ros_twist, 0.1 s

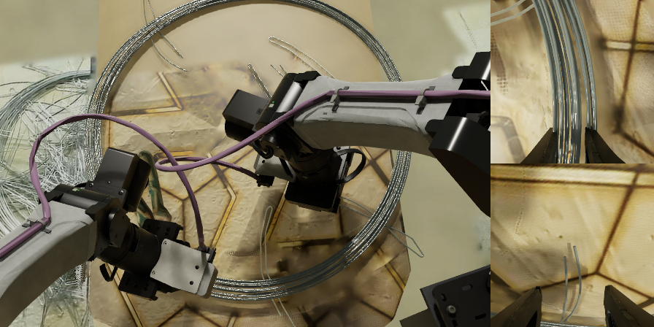R 208 -130 35, -14 -18 -97, 81 -59 -1, 39. L 157 99 30, -34 -40 -85, -81 59 4, 17. Camera 1 -1 852, 33 -3 -94, -31 -95 -8

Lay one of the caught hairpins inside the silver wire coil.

right_twist: {linear: {x: 0.000, y: 0.000, z: 0.000}, angular: {x: 0.00, y: 0.00, z: 0.00}}
right_gripper: {position: 0.038}
left_twist: {linear: {x: 0.012, y: -0.002, z: 0.094}, angular: {x: 0.12, y: 0.13, z: -0.02}}
left_gripper: {position: 0.011}
